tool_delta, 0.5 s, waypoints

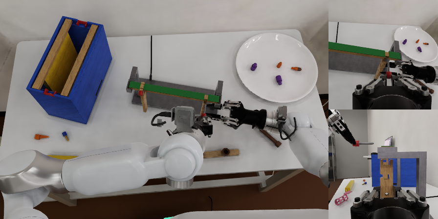R 139 955 421, -98 1 19, 19 1 98, 30. L 114 849 350, 32 74 59, 95 -26 -19, 12. Camera 1081, 0 91 40, 100 0 0

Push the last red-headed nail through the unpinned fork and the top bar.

R509500502500500500470 L500499501500500500488
